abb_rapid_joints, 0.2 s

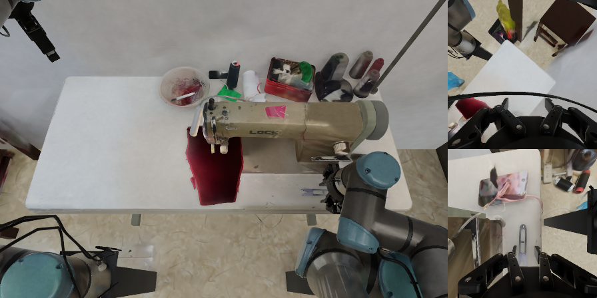R joints 70 -126 161 -132 -87 -108, 241 -309 40, 13 0 -99, -99 3 -13, 46. L joints 81 -88 88 -89 -90 42, 520 429 333, 0 0 -100, 77 64 0, 87. Camera 2 5 853, 43 -1 -90, 0 -100 1
T_ROB_R: MoveAbsJ [70.3,-126.4,161.1,-132.0,-87.3,-108.0], vmax, fine, tool0;
T_ROB_R: g_MoveTo 45.9;
T_ROB_L: MoveAbsJ [81.2,-87.9,87.6,-89.4,-89.9,41.7], vmax, fine, tool0;
T_ROB_L: g_MoveTo 87.2;

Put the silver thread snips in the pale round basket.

T_ROB_R: MoveAbsJ [71.5,-122.3,159.8,-133.5,-88.2,-106.5], vmax, fine, tool0;
T_ROB_R: g_MoveTo 45.2;
T_ROB_L: g_MoveTo 87.6;
